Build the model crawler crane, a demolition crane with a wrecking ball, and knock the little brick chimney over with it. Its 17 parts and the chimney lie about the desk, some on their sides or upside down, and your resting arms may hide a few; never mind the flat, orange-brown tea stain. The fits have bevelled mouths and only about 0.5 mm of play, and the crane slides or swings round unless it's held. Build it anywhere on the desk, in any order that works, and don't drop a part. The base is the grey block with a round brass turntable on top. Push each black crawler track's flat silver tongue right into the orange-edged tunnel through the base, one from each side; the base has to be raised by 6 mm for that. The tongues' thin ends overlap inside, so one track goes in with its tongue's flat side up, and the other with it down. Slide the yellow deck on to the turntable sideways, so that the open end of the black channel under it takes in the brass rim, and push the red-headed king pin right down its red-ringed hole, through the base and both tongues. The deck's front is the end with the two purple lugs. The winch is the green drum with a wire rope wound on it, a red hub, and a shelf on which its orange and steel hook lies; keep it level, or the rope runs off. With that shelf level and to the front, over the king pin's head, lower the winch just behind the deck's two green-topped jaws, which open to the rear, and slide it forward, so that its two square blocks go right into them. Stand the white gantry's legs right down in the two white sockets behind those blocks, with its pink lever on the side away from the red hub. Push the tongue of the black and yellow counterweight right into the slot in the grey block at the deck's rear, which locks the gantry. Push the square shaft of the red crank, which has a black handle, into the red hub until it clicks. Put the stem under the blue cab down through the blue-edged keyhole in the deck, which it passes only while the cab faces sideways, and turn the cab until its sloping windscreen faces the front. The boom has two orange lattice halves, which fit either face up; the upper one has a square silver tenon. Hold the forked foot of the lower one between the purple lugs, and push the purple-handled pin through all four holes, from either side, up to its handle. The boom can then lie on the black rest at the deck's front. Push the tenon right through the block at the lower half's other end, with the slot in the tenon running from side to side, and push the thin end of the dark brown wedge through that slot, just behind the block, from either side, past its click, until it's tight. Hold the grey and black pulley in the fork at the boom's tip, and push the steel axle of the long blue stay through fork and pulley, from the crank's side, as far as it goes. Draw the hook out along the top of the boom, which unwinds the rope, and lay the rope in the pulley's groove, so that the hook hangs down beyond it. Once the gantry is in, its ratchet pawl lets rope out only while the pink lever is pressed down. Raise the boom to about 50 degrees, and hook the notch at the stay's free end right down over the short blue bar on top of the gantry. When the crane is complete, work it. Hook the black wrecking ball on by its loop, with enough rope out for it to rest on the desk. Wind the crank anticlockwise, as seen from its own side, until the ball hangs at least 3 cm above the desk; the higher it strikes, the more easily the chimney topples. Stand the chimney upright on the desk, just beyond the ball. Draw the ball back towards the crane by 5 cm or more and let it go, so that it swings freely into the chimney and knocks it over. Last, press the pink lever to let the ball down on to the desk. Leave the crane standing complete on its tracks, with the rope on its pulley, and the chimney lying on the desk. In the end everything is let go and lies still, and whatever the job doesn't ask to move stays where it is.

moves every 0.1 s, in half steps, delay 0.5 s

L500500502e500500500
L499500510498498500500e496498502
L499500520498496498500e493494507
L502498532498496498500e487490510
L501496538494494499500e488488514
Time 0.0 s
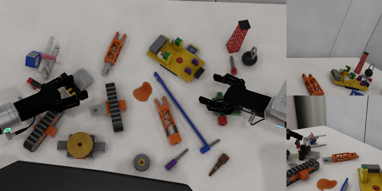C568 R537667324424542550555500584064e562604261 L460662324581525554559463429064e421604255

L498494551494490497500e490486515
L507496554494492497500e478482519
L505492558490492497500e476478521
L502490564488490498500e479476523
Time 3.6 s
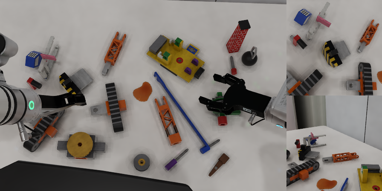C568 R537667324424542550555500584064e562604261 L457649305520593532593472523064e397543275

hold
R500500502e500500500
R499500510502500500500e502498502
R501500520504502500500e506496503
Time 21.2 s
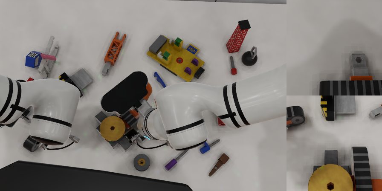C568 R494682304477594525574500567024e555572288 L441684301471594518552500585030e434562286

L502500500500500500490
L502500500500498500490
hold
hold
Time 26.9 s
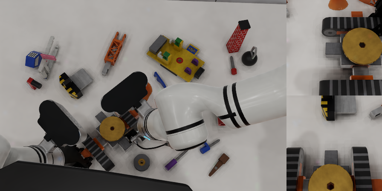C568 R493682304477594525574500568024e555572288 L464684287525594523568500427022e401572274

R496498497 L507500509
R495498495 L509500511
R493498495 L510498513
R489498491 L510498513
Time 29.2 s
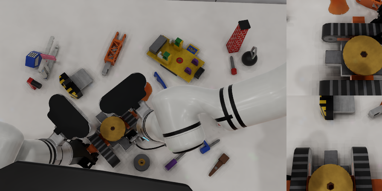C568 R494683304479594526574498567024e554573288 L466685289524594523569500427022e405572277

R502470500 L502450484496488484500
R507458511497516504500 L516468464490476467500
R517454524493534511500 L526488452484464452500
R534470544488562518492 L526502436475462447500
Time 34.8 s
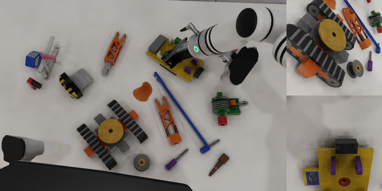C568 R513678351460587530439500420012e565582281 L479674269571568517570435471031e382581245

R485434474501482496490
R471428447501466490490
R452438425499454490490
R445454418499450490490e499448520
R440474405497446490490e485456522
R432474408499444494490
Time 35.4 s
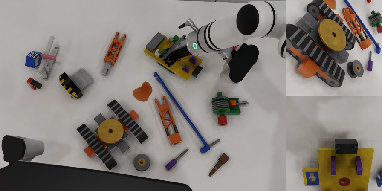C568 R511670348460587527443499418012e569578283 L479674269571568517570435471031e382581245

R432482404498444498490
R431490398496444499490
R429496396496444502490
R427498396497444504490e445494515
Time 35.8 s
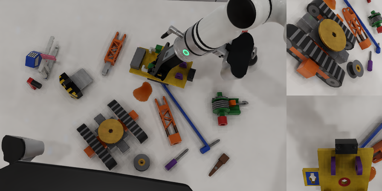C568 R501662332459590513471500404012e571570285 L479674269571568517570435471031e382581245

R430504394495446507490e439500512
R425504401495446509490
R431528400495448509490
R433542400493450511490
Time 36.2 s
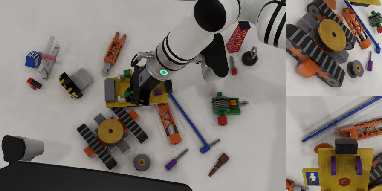C568 R486659310459591493517500401012e562567288 L479674269571568517570435471031e382581245

R460540435493468509490
R484530470495486505490
R499516492e490504497
R499504494e496494502
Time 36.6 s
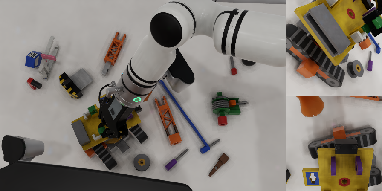C568 R473662290462589475554499416012e551570289 L479674269571568517570435471031e382581245

R496498500
R499498504
hold
hold
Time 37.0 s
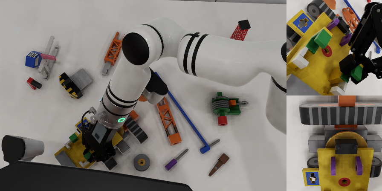C568 R469669282463587466566499425012e543576287 L479674269571568517570435471031e382581245

hold
hold
hold
R502500502
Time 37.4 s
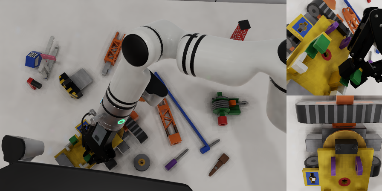C568 R468669282463586466566499425012e542575287 L479674269571568517570435471031e382581245

R507500505
R511502507500500502490
R513502508
R511500509
R509498509
R511500511
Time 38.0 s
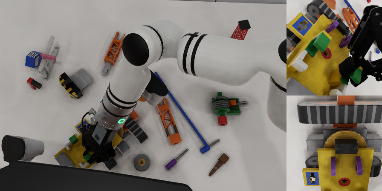C568 R469668282462586466567500425012e543575287 L479674269571568517570435471031e382581245

R514500512
R516500512
R516500512
R516498512
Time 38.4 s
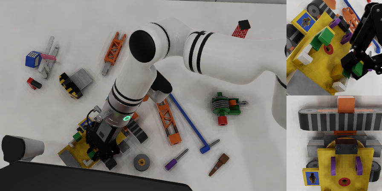C568 R471669284462586466567500425012e545576287 L479674269571568517570435471031e382581245

R514498512
R514498512
R514500512
R509500507
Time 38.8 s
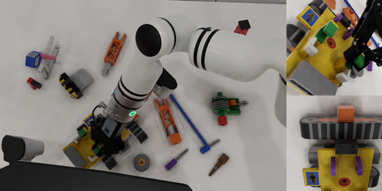C568 R474669286462586466567501426012e546575287 L479674269571568517570435471031e382581245

R507498507
R507498507
R507500507
R507500505
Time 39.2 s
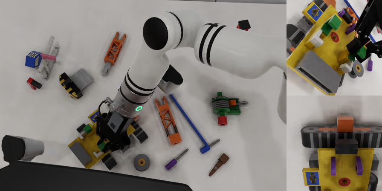C568 R476669289462586466567500426012e546575288 L479674269571568517570435471031e382581245

R507498505
R507498507
R507500505
R504500503
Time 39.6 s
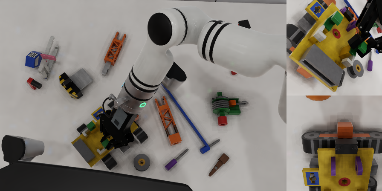C568 R478669290462586467567500425012e547575288 L479674269571568517570435471031e382581245

hold
hold
hold
hold
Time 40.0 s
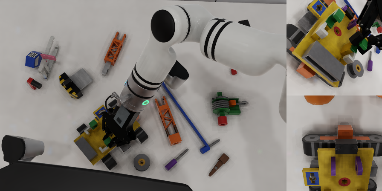C568 R479669291462586466567500425012e547575288 L479674269571568517570435471031e382581245

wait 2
R500500500500500500514 L495452505498494496469
R500500500500500500512 L489402509495488495469
R507486505500500500509 L456424534488458483482
R511474509 L426470552477432475500
R533468526508496499500 L417540543472430469500
R553468538516492498500 L433576541478438467500
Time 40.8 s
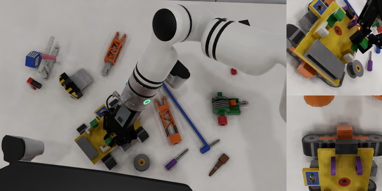C568 R479669291462586466566500425013e548575288 L479671270571568518570434473019e380579242

R584492556530484496500 L459604527485458476500
R601514568542478495500 L486608518492476481500e558584525
R608522571543478493500e574454495 L510576515497490488500e551562536
R605520569543478491500e565450492 L524538527503496494500
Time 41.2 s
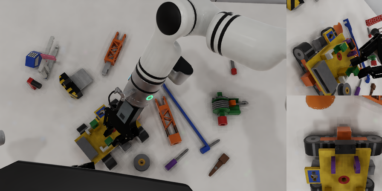C568 R482664293462586467568502426022e552572288 L468662280572558538561421507000e377578232

R600512572543478491500 L522512513
R603514570543474489500 L510504501
R607518567540474485500 L504498500
R603518566540476483500
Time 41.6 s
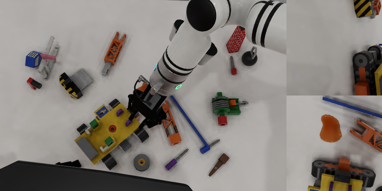C568 R498665303468593482577515438022e563567289 L461682282569554548548416526000e383589229

R601518564538474479500e521470491
R601518564538474479500e515476494
R592510571538474479500
R593514565535472475500
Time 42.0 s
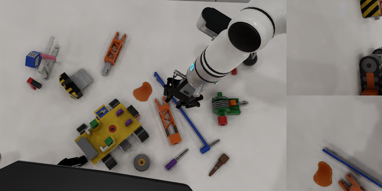C568 R519669317477597506588524459022e574559286 L463685285570552549546415525000e388593231

R598520560533474472500
R604522558532474470500
R558518527518486482500
R516514498501496496500
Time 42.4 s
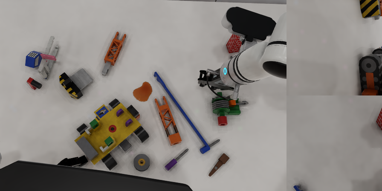C568 R541673331488595530597518482022e580556283 L464685285570552549546415525000e388594231

R489504495
R496500499
hold
R496502499
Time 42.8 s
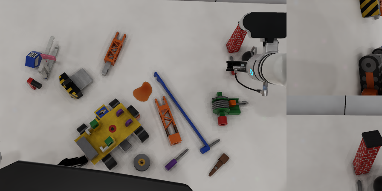C568 R562676344500586551600499502022e586561279 L464685285570552549546415525000e388594231

hold
hold
hold
L502500504
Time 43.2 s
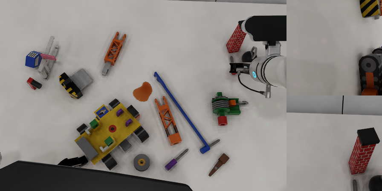C568 R561676344499586550600500503022e586562278 L464685285570552549546415525000e388594231

L505500505
L507500509
L507498509
L509498511
L509498509
L509498511
L509496511
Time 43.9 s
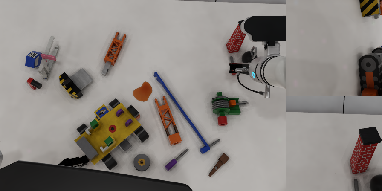C568 R560676344498586550600500503022e586562279 L464686285570552549546415525000e388594232

L507496509
L505496505
L505496505
L503496506
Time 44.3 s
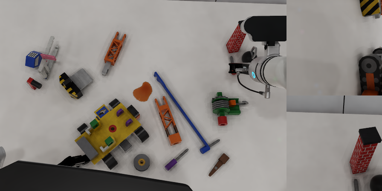C568 R560676344498586550600500503022e586562279 L466686287570553549546415526000e389594232

L502496504
L502496504
L502496502
hold
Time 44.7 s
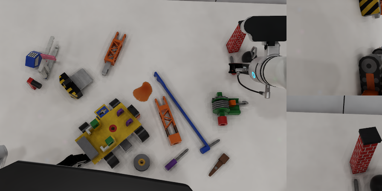C568 R560676344498586550600500503022e586562279 L466686287570552549546415526000e389594233

hold
hold
hold
R500516504
R499528508
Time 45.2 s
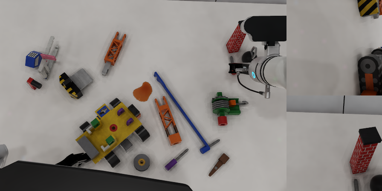C568 R560676344498586550600500503022e586563279 L467685288570552549546415525000e389594233

R497530504
R494524503
R498520502
R498516500
R498514500
R500514500
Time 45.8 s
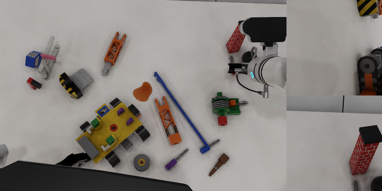C568 R560680345499586551600500503022e584565279 L467685288570552549546415525000e389594233

R500512502
R500512500
R498512502
R498508500500500500484
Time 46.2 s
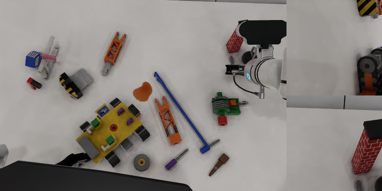C568 R560683346498586551600500503022e582568279 L467685288570552549546415525000e389594233

R500502498500500500484
R500500498500500500491
R502500500500502500494
R502500500500502500494
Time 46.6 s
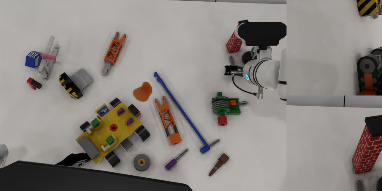C568 R560685347498586550600500503022e581570280 L467685288570552549546415525000e389594233

R502500500500502500494
hold
hold
hold
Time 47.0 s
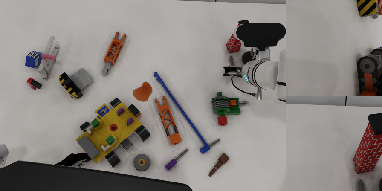C568 R560686347499586550600500503013e581570280 L467685288570552549546415525000e389594233

hold
R498474498 L484500488
R494450497500502502490 L471500475
R468424488497516523490 L493496459505508507500
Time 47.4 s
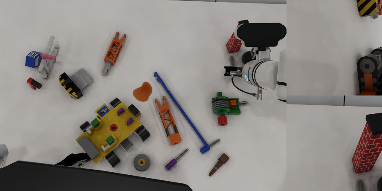C568 R560686347499586550600500503013e582569279 L467685288570552549546415525000e388594232

R444414471491530541490 L524486451514516512500
R422422457484538552490 L559472442518520512500
R413436450479542557490 L569472439520522516500
R404452445471544560490 L577470436520524514500
R402460444467544561490 L577470436520522514500
R396462444463546559490 L548482462511512507500
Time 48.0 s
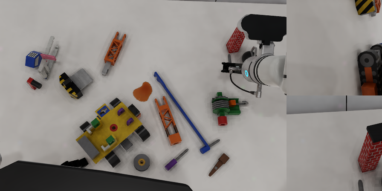C568 R551673342489587547598516491013e586561279 L467683281571552548550415517000e387593227

R392466443457544558490 L518494486e503504496
R392472441450544555490 L502504498
R395484431442546554490e508554483
R394492425438540550490
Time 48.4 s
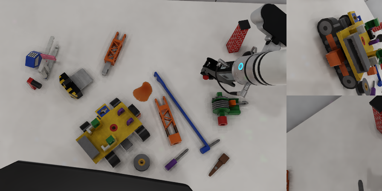C568 R534664331468587538579546461013e591554276 L479677271572553545560420496000e387593219

R391490431436538548490
R390508427431532543490
R388522427431530541490
R419536448451520528490
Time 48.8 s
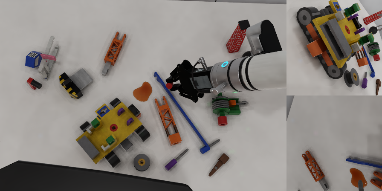C568 R508656318441577524534550421013e592561274 L483676268573552544561421492000e389594215

R451546464472508516490e461562491
R478530489489504507490e476528499
R489508493494502503490
hold
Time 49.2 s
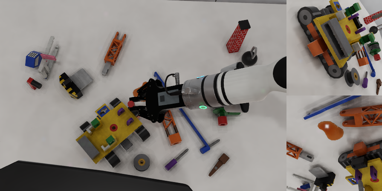C568 R486656306422563508500513401013e588575271 L483676268573552544561421492000e389594215

hold
hold
hold
R502506500
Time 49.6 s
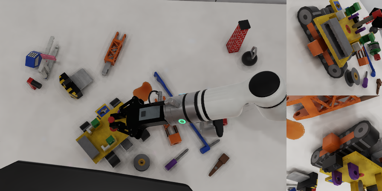C568 R480662301418557504495500400013e583585270 L483676268573552544561421492000e389594215

R502510500500500502490
R502512500
R500510496
R498506496
R498506498
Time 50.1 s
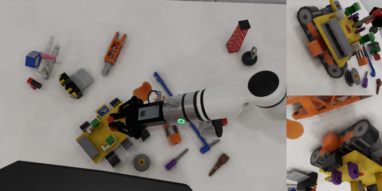C568 R480662301418558504495500400013e583585270 L483676268573552544561421492000e389594215

R498508500
R498508498
R498510498
R498512498
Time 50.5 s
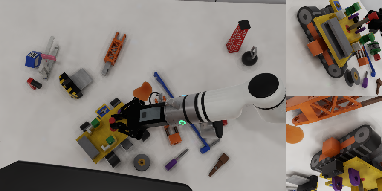C568 R481664301418557504495500400013e582587269 L483676268573552544561421492000e389594215

R498516498
R498516500
R500510500
R500508498
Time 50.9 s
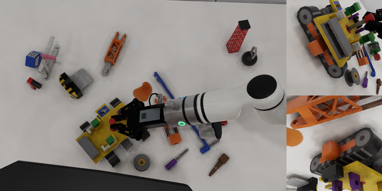C568 R481666301418557504495500400013e581588268 L483676268573552544561421492000e389594215

R500510498
R500512500
R500512500
R500512500
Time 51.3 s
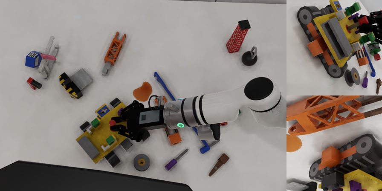C568 R480669301418557504495500400013e579590268 L483676268573552544561421492000e389594215

R500510500
R500504500
hold
hold
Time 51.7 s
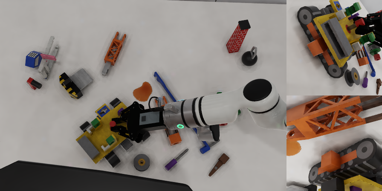C568 R481671301418557504495500400013e578591267 L483676268573552544561421492000e389594215

hold
R500500500500500500514
R500500500500500500506
R502482500
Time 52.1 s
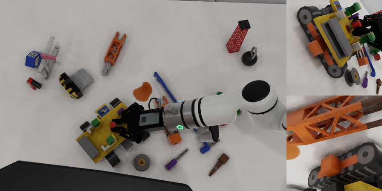C568 R481672301418557504495500400013e578592267 L483676268573552544561421492000e389594215

R506466499
R511442523494500497500
R512426545487500494500
R503420570475504481481
R498428579460508469481
R489440574463508460492
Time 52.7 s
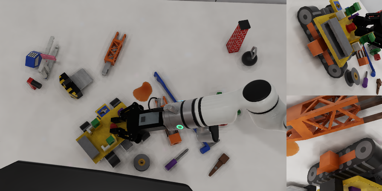C568 R480668301417556503495499400019e578588269 L483676268573552544561421492000e389594215

R485458544464508454500e366402569
R482476514469510449500e358422542
R473478511478512450500
R479494495486512449500
